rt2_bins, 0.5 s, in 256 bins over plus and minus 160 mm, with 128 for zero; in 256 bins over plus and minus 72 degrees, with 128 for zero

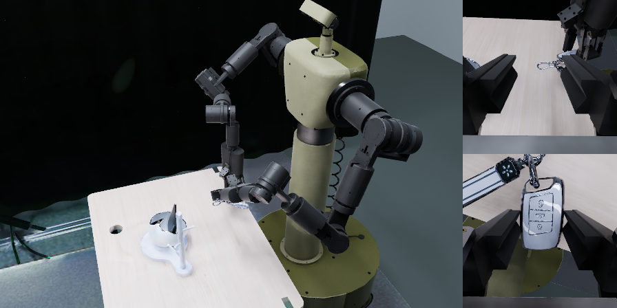R 319 -29 88, 0 0 -100, 36 -93 0, 41. L 401 118 223, 2 -82 -58, -100 -4 1, 43. Camera 787 1239 1186, -28 -78 -56, -94 34 0

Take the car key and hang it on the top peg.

0 164 117 176 128 128 198 153 128 128 128 128 128 128 122
